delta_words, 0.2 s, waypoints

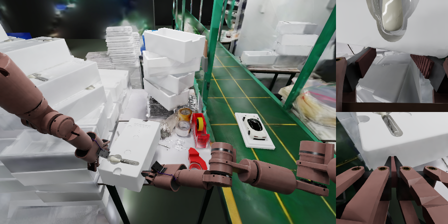R -92 575 350, -67 61 43, 54 0 84, 0. L -275 570 421, -4 92 39, -26 37 -89, 61. Base. Camera 752, 0 61 79, 100 0 0

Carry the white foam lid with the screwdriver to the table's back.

R right 5 up 8 away 10 tipnear 1 tipright 2 L left 3 up 8 near 16 ccw 9 close 1 B499499500
